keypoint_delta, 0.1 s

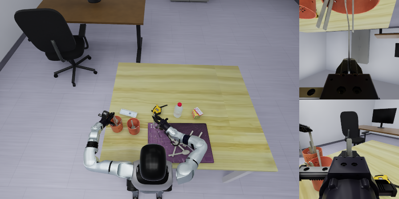R 41 988 551, -72 0 70, 70 -1 72, 9. L -229 976 564, 43 33 84, -90 3 44, 1. Camera 1184, 1 82 57, 100 -1 0

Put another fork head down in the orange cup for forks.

R500500500506500506494501494 L502548495504496499496498503
